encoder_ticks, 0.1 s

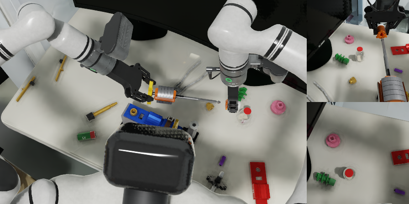R joints 77 79 -127 -83 -97 -107 -25, 331 -179 223, 0 -21 -98, -100 1 0, 23. L joints -47 -74 112 90 76 71 -131, 331 40 246, 0 -67 -74, -100 0 0, 40. Camera -44 -20 981, 42 5 -91, 13 -99 0
2927,2951,608,1109,950,828,1759,23,1517,1206,3321,3071,2907,2856,557,40

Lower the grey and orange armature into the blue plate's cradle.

2935,2957,609,1115,951,828,1758,0,1517,1206,3321,3071,2907,2856,557,0
